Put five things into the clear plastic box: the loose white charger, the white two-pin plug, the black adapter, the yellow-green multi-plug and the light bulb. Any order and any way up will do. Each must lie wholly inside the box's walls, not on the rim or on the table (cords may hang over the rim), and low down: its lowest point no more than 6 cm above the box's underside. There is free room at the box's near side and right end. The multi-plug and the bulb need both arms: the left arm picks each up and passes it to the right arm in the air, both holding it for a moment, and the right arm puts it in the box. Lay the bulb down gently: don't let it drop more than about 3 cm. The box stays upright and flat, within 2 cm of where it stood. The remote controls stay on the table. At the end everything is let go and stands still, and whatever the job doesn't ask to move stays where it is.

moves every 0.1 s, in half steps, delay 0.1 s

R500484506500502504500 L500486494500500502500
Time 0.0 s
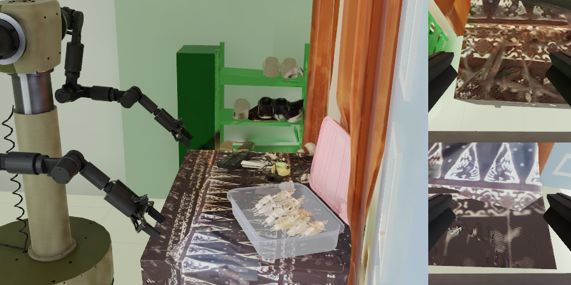C520 R462699600574567496494501400079e328644606 L475702802573568495495499400079e342644816 E500543

R505464508501504508500 L503472488500500504500
R508430525501506516500 L504440472501500510500
R509404539502508524500 L503412458501502514500
R507398566502508524500 L501402436501502514500
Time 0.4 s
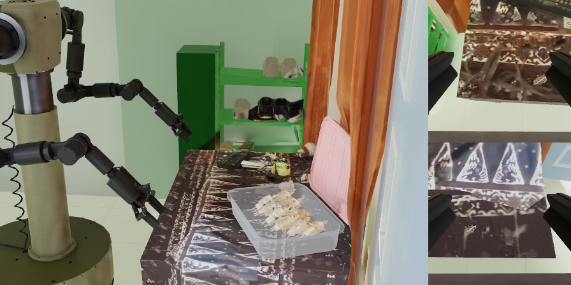C520 R462690605566575495491502400079e336643612 L474693798569573497495500400079e347643814 E500543

R503404588504508524500 L496404420501502516500
R498420602504508522500 L490416404501502514500
R495430613502508520500 L488424397501502512500
R491434617502506520500e579444558 L487428393501502514500e584468445
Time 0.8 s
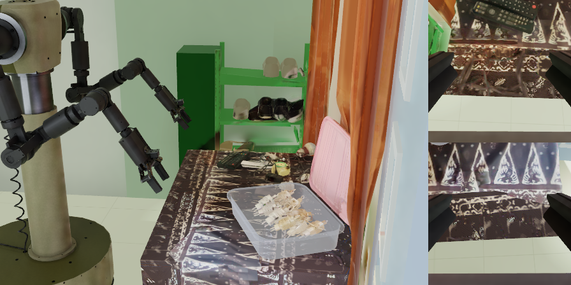C520 R462673622553584494486502401079e356637627 L473675783562579496494500400079e361642803 E500543

R491436617502506520500e580438544 L487428391501500514500e591458453
R494438607501504518500 L488432401503502510500
R496442601501506516500 L489438409501502510500
R497458568501506510500 L493456436501502508500e556460473
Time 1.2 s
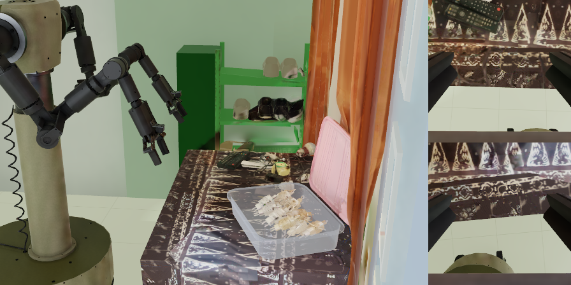C520 R459660651537593494481501402079e372623640 L470660758553585496493500400079e378633789 E500543

R499470540500502506500e537468491 L497470460e547472506
R499486516e528486474 L499486484
R504492498 L500494494
R504496496
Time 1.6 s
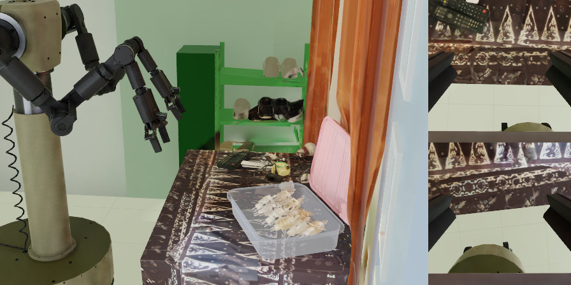C520 R458655660533594494480501402079e379616643 L469655750551586496492499400079e385628786 E500543

R502496496
R502496496
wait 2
B505501501
B510503501
B514505501
B517507500
B518508500
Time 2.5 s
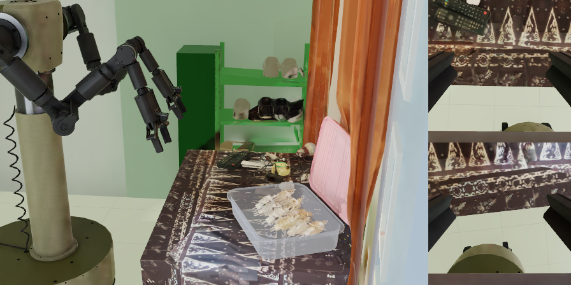C520 R459655660532594494480501402079e380616643 L470654750551586496492500400079e387628786 E500543

B518508500
B518507500
B518507500
B518507500
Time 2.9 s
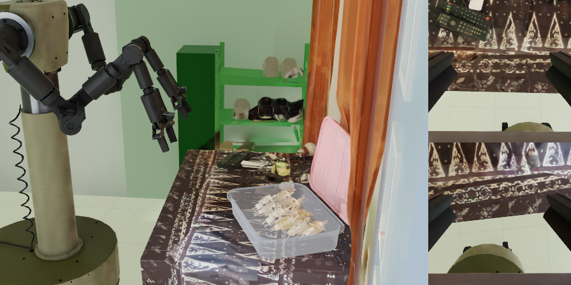C520 R465655661532594494480501402079e385616645 L475654752551586496492500400079e392628788 E500543

B518508500
B518508500
B518508500
B518507500
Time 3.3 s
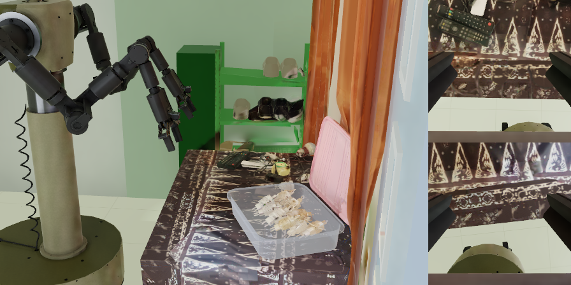C520 R469655663532594494480501402079e390616646 L480654753551586496492500400079e397628789 E500543

B518507500
B518507500
B518507500
B518508500
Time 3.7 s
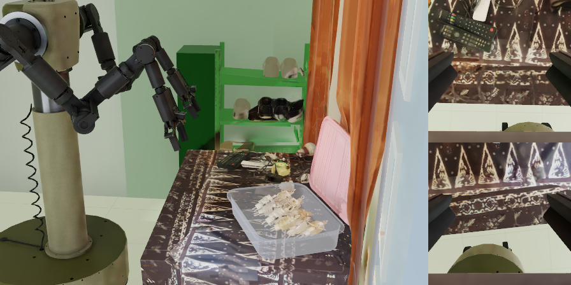C520 R474655664532594494480501402079e395616648 L485654755551586496492500400079e402628790 E500543

B518508500
B518508500
B518508500
B518507500
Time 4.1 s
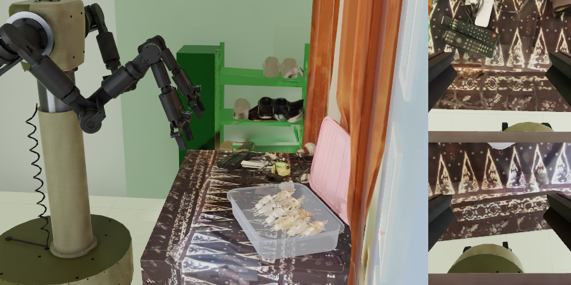C520 R479655666532594494480501402079e400616649 L490654756551586496492500400079e407628792 E500543

B518507500
B518507500
B518507500
B518508500
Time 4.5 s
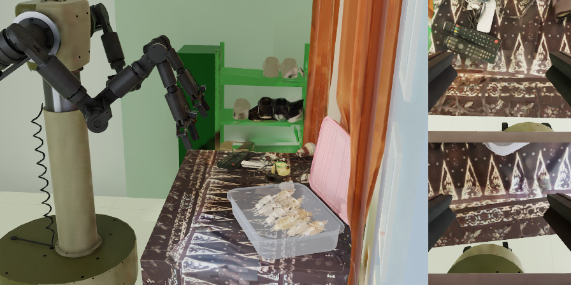C520 R484655667532594494480501402079e405616651 L495654758551586496492500400079e411628793 E500543

B518508500
B517508500
B517507500
B517507500
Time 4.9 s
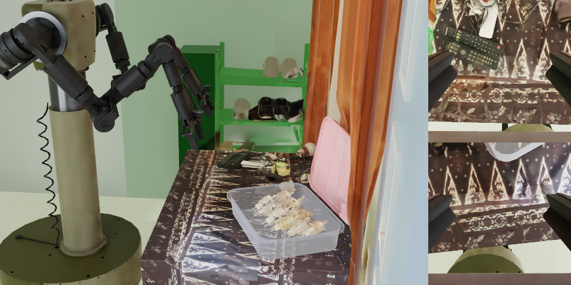C520 R489655669532594494480501402079e409616652 L499654759551586496492500400079e416628795 E500543

B518507500
B518507500
B518508500
B518508500
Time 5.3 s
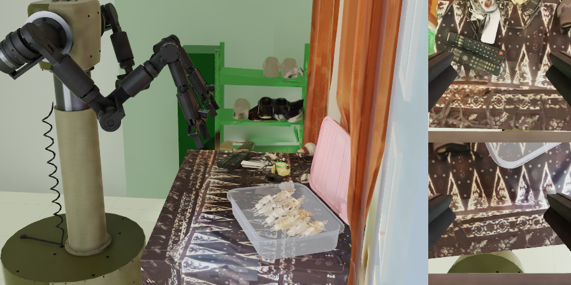C520 R493655670532594494480501402079e414616653 L504654760551586496492500400079e421628796 E500543

B518508500
B518507500
B518507500
B518507500
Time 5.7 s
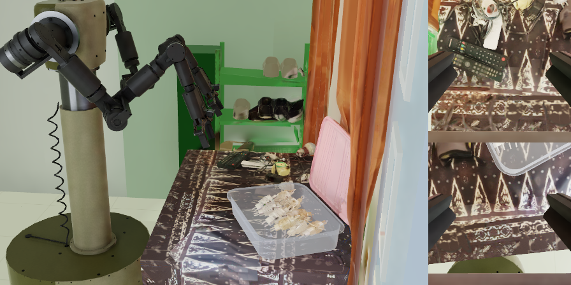C520 R498655671532594494480501402079e418616655 L508654762551586496492500400079e425628797 E500543

B518508500
B518508500
B518508500
B518507500
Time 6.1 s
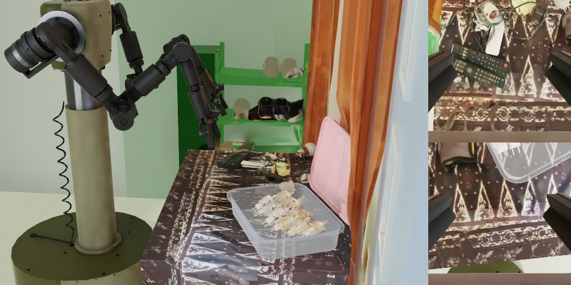C520 R503655673532594494480501402079e424616656 L514654763551586496492500400079e431628799 E500543

B518507500
B518507500
B518507500
B518508500
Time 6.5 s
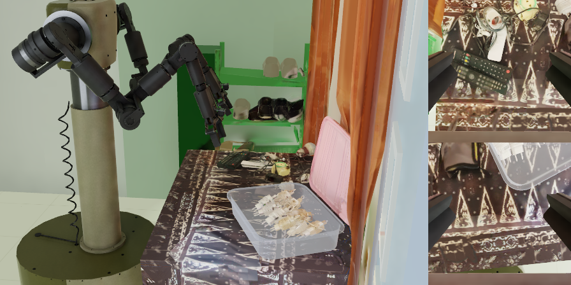C520 R508655674532594494480501402079e428616658 L519654765551586496492500400079e435628800 E500543

B518508500
B518508500
B518508500
B518507500
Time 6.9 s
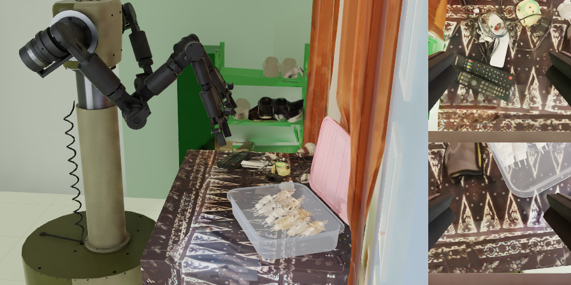C520 R513655676532594494480501402079e433616659 L523654766551586496492500400079e440628802 E500543

B518507500
B518507500
B518507500
B518508500
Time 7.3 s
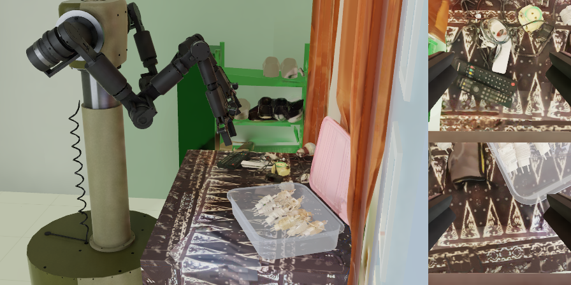C520 R517655677532594494480501402079e438616661 L528654767551586496492500400079e445628803 E500543

B518508500
B518508500
B518507500
B518507500
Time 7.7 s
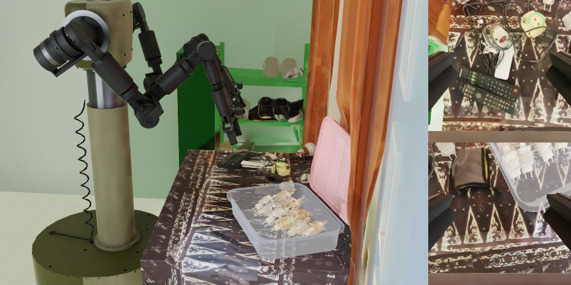C520 R522655678532594494480501402079e443616662 L533654769551586496492500400079e450628805 E500543

B518507500
B518508500
B518508500
B518508500
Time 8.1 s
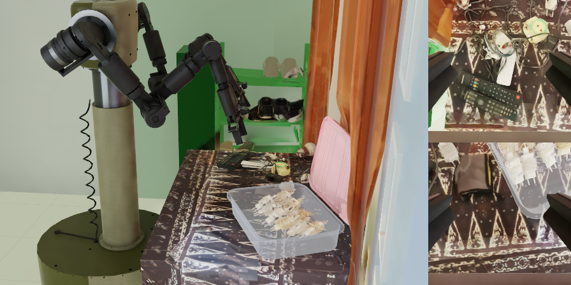C520 R527655680532594494480501402079e448616663 L538654770551586496492500400079e455628806 E500543

B518507500
B518507500
B518507500
B518507500
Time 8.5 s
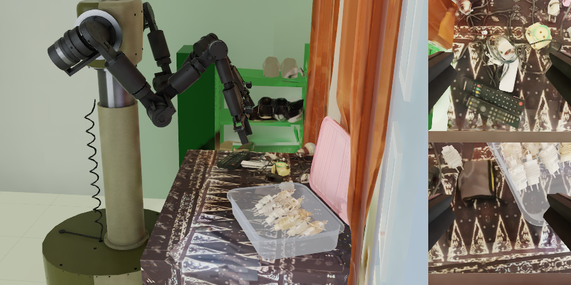C520 R532655681532594494480501402079e452616665 L543654772551586496492500400079e459628807 E500543

B518508500
B518508500
B517508500
B517507500
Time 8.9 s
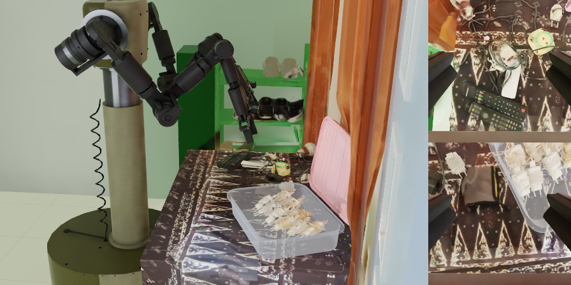C520 R537655683532594494480501402079e457616666 L547654773551586496492500400079e464628809 E500543

B517507500
B518507500
B518508500
B518508500
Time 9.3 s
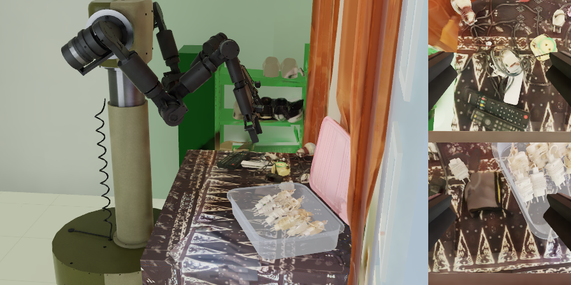C520 R541655684532594494480501402079e462616668 L552654775551586496492500400079e469628810 E500543

B518508500
B518507500
B518507500
B518507500
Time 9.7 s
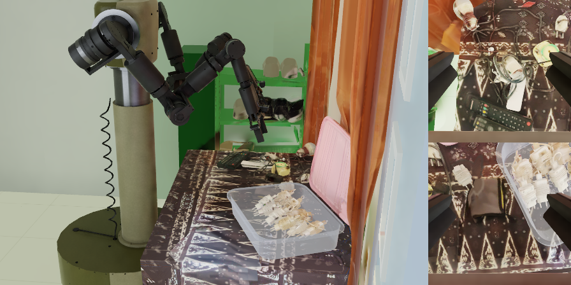C520 R546655686532594494480501402079e467616669 L557654776551586496492500400079e474628812 E500543

B518507500
B518508500
B518508500
B518508500
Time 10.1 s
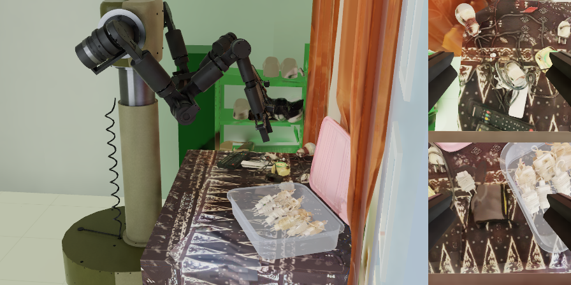C520 R551655687532594494480501402079e471616670 L562654777551586496492500400079e478628813 E500543

B518507500
B518507500
B518507500
B513506500
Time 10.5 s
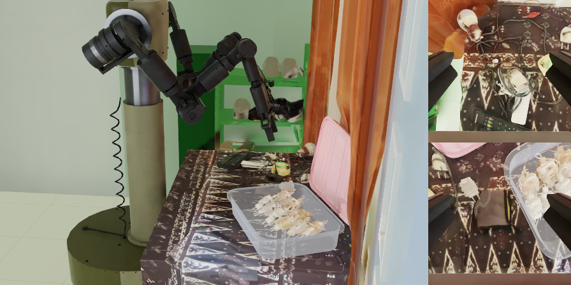C520 R556655688532594494480501402079e476616672 L566654779551586496492500400079e483628814 E500543

B509504500
hold
hold
hold
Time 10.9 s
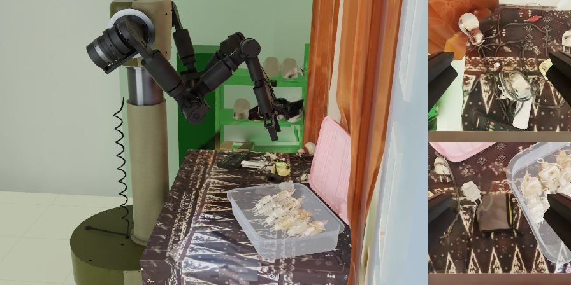C520 R558655689532594494480501402079e479616673 L569654780551586496492500400079e486628815 E500543

hold
R500514500e500514500 L500514500e502512500
R500528498e500528500 L500528500e502526500
R500534498e504538502 L500534500e506536496
R500536500e504542502 L500536500e506540496
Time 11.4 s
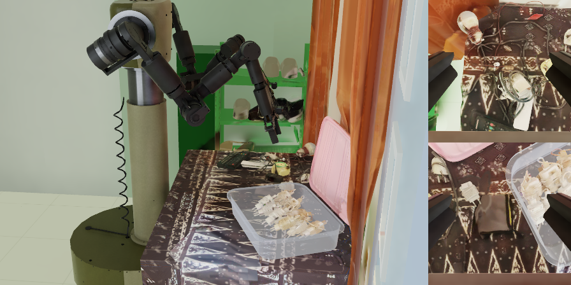C520 R558658688532594493479500402079e479619672 L569658780551586496492500400079e485631816 E500543

R500534500e502538502 L500536500e504536498
R500536500e500536500 L500536500e502534498
R500534500e504538502 L500532500e506536496
R500536500e504540502 L500536500e506538496
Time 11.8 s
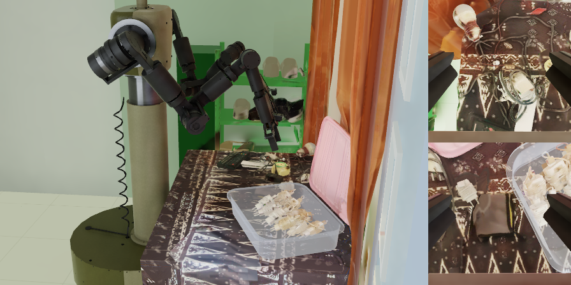C520 R558665688532594494479500402079e479626672 L569665780551586496492500400079e485638816 E500543

R500536502e502538500 L500536500e504536498
R500534502e504540502 L500532500e508538495
R500524500e504530504 L500524500e508528495
R500510500e502514502 L500512500e504512498
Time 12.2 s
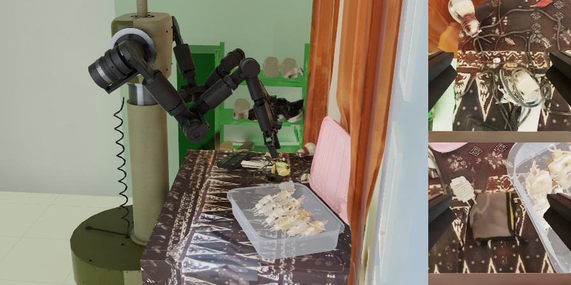C520 R558672688532594493479500402079e479632672 L569672780551586496493500400079e486644816 E500543

R500506500e502508502 L500506500e504506498
R500506500e502510502 L500506500e506508498
R500504500e502510502 L500506498e506508496
R500506500e504512502 L500506498e508510495
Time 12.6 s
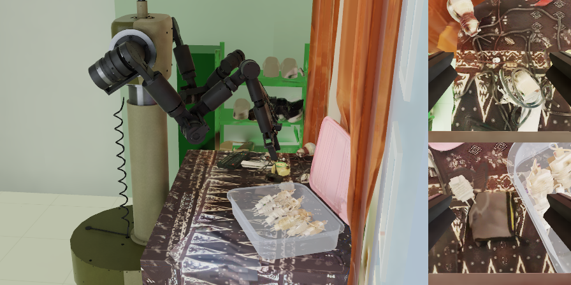C520 R558673688532594493479500402079e479634672 L569673780551586496492500400079e486646816 E500543

R500506500e504512502 L500506500e508512495
R500508500e500510500 L500506500e504508498
R500506500e500506500 L500504500e502504498
R500506500e500508500 L500506500e502506498
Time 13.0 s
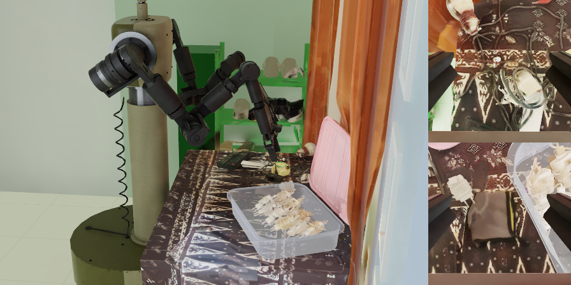C520 R558674688532594493479500402079e479635672 L569674780550586497493500400079e486647816 E500543

R500504500e502508502 L500506500e504506498
R500506500e502510502 L500506500e504508498
R500506500e502510502 L500506500e506510496
Re504510502 L500504500e506508496
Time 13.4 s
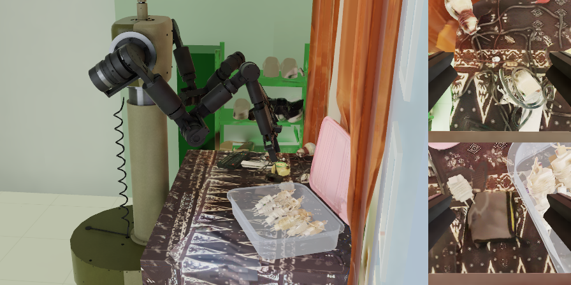C520 R558675688532594493479500402079e479636672 L569675780551586496492500400079e485647816 E500543

Re504508502 Le508508495
Re504508502 Le508506495
Re504508502 Le508506495
Re504508502 Le508506495
Le508506495
Le508506495
Le508506495
Le508506495
R501506514502504500481
R500512528504506500481
R501524558508510501487e503492508
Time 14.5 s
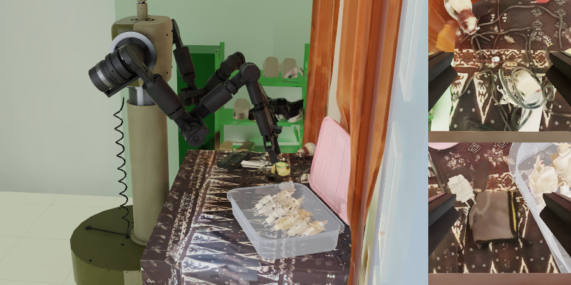C520 R559676690532594494477501403065e478635673 L569675779551586496492500400079e485648816 E500543

R503536584510516503500e505486514
R504542600510518501500
R503544612514520501500
R503540608514518503500e512470525
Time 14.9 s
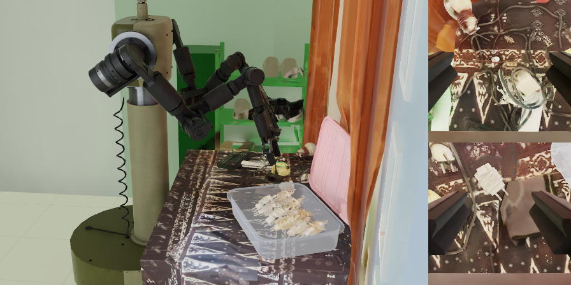C520 R559683705531595496466507406058e478633678 L569675779551586496492500400079e485648816 E500543

R504538596512516501500e534464495
R503526562506510500500
R503514536502504500500
R503506518e514486495
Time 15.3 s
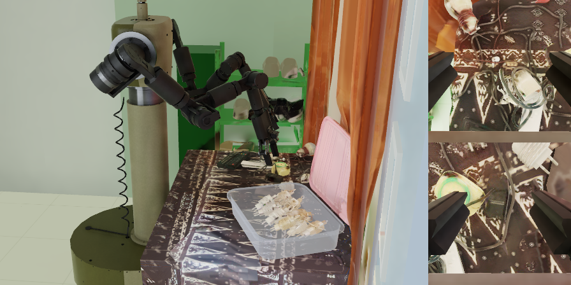C520 R559692726529596501454515413058e481626682 L569675780551586496492500400079e485648816 E500543

R502500504
hold
hold
hold
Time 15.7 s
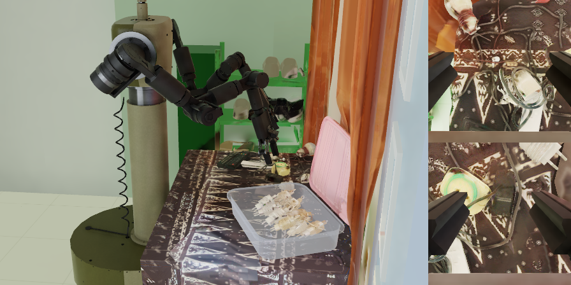C520 R559692728529596502454515413058e483624681 L569675780551586496492500400079e485648816 E500543

R511506491504506506489
R525512482509512511489
R534522477513518513491
R538532477515520517500e548444476
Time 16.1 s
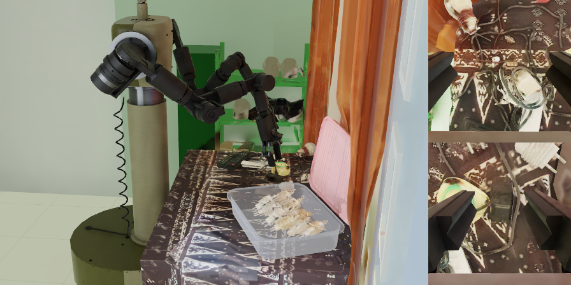C520 R563694725524597504447516417046e486621680 L569675780551586496492500400079e485648816 E500543

R521546488509512509500e537456481
R508552501
R499550508
R499538508
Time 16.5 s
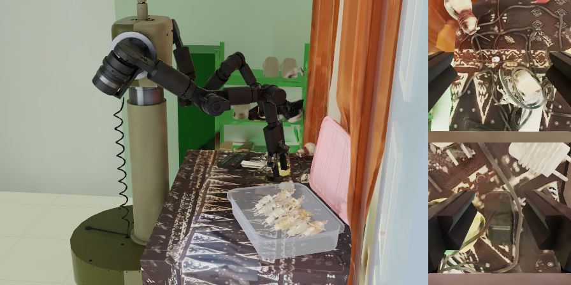C520 R567704723519598507440517422045e492614678 L569675779551586496492500400079e485648816 E500543

R500530506
R498528506
R498516504e509470509
Re508478505
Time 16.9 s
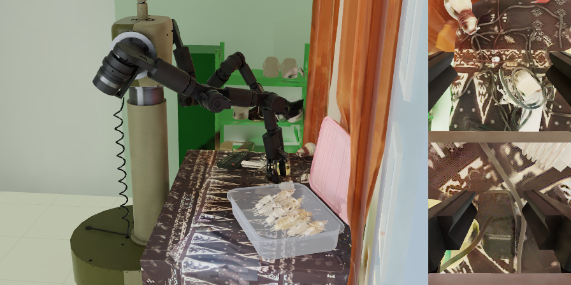C520 R566711724519598507440517422045e493611679 L569675779551586496492500400079e485648816 E500543

R506496498e501492508
Re499498510
Re499498510
Re499498510
